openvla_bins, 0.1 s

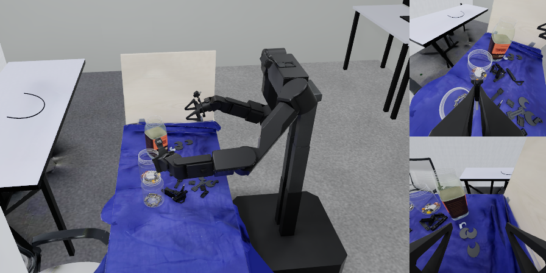R -95 -127 2090, -93 34 10, -12 -56 82, 99. L -205 110 1702, -45 3 89, 83 -35 43, 9. Camera 1260, 0 -83 -56

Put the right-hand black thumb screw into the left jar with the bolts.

128 128 128 128 128 128 253 124 131 125 129 125 127 0
